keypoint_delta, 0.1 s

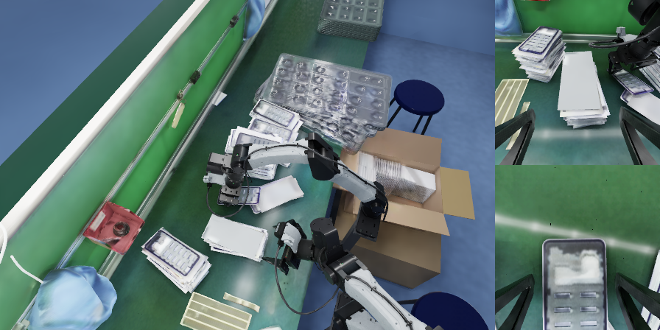R -67 1042 581, -19 98 2, 14 0 99, 93. L 73 905 335, -83 45 33, 35 -4 93, 97. Camera 1075, 0 83 56, 100 0 0

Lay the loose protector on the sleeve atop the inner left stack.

R500510501505501493507502502 L500500500502500504498500496
